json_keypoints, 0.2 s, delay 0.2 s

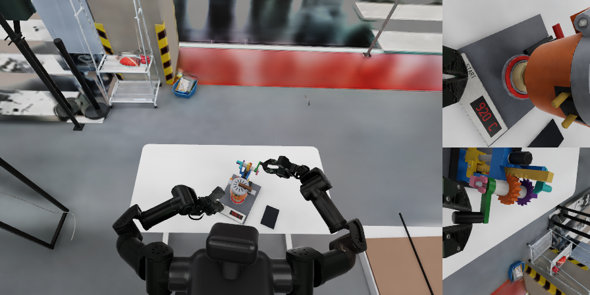R 581 -211 219, 52 61 -60, 85 -43 30, 17. L 395 22 68, 32 -47 -82, -83 -56 0, 0. Camera -109 45 1399, 56 -1 -83, 2 -100 2
{"right": {"points": [518.9, -283.9, 291.8, 565.3, -203.3, 213.7, 596.9, -219.1, 225.0]}, "left": {"points": [357.4, 78.6, 166.8, 387.0, 16.4, 68.1, 403.6, 27.6, 68.0]}}

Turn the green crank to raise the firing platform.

{"right": {"points": [514.7, -282.1, 270.5, 567.6, -205.4, 194.2, 584.7, -213.9, 200.1]}, "left": {"points": [357.5, 78.4, 167.0, 387.1, 16.2, 68.2, 403.7, 27.4, 68.1]}}
